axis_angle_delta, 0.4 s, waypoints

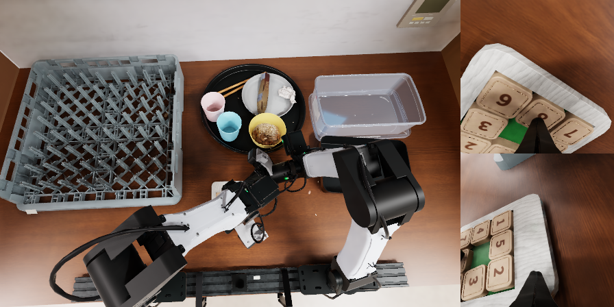R 272 -31 22, -10 87 -48, 88 -14 -45, 0. L 181 24 26, 10 12 -99, -60 80 4, 0. Camera 68 25 794, 37 -1 -93, -5 -100 -1

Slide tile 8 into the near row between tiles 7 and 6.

right position: 0.1 -0.6 -1.3; rotation: -0.97 0.04 -0.24 4.2
left position: -0.7 0.1 1.0; rotation: -0.82 0.35 0.44 5.5
